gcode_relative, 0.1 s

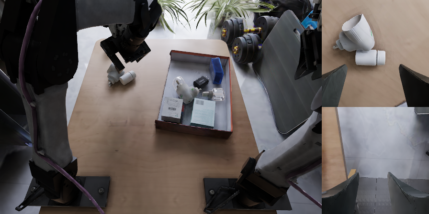R 273 -402 171, 40 0 -92, 0 -100 0, 44. L 406 113 81, 40 44 -81, 72 -69 -2, 82. Camera -107 -14 547, 58 1 -82, 1 -100 0

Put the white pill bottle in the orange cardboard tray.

T1 G91 G1 X0.0 Y0.0 Z0.0 A0.0 B0.0 C0.0 S44.9
T2 G91 G1 X-0.3 Y-0.1 Z-1.1 A0.0 B0.0 C0.0 S81.7
